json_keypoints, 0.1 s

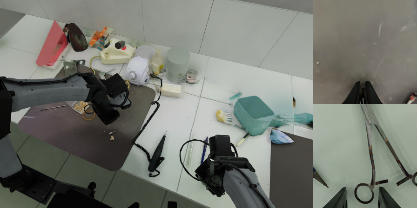R 242 -252 14, 0 3 -100, -45 -89 -3, 34. L 321 176 16, 1 0 -100, -48 -88 0, 6. Camera 101 -119 720, 45 18 -88, 38 -93 0
{"right": {"points": [241.2, -256.0, 133.5, 253.6, -228.5, 14.3, 229.4, -276.4, 12.9]}, "left": {"points": [320.1, 176.5, 135.8, 314.5, 164.7, 15.8, 327.1, 187.6, 15.8]}}

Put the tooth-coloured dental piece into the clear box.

{"right": {"points": [236.3, -257.6, 155.3, 247.2, -231.2, 35.6, 222.9, -279.8, 35.0]}, "left": {"points": [320.5, 177.6, 160.8, 314.5, 167.9, 40.8, 325.0, 187.1, 40.7]}}
